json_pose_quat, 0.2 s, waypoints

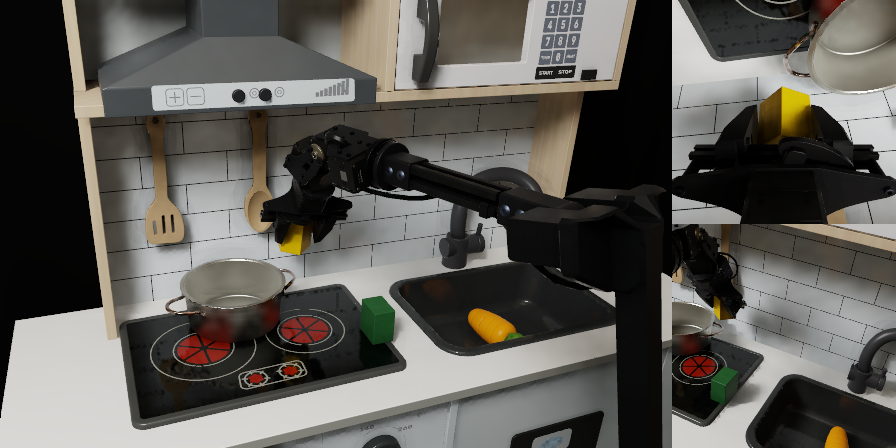R 439 97 169, 61 -1 -79, 12 99 7, 40. Camera -190 334 467, 84 -38 -39, -40 -92 3
{"arm": {"position": [0.439, 0.097, 0.169], "rotation": [0.321, 0.067, 0.945, 0.015], "gripper": 0.040}}

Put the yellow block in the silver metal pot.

{"arm": {"position": [0.433, 0.126, 0.181], "rotation": [0.337, 0.042, 0.940, 0.022], "gripper": 0.000}}
